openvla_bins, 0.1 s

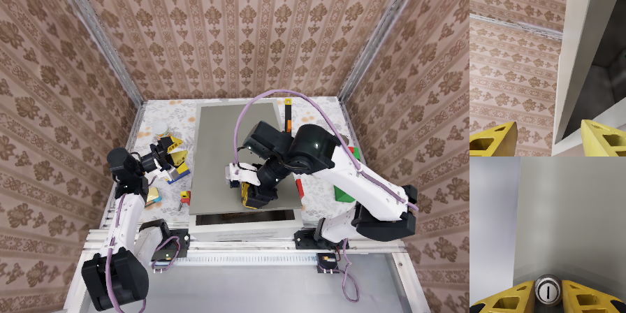R 31 113 538, -49 64 59, -9 -71 70, 18. L -179 -30 678, 87 -44 22, 16 68 72, 44. Camera 845, -3 -50 -87

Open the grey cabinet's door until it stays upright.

128 128 128 128 128 128 0 128 128 128 128 128 128 121
